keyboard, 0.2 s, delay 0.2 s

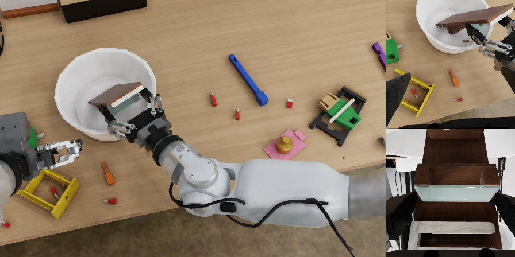R -157 871 516, -60 18 78, -79 -1 -61, 82. L -246 775 357, 17 77 61, 97 -24 4, 101. Camera 1010, 0 89 45, 100 0 0

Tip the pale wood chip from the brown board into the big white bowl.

R> a3 r22 w5 k9 l7 x40
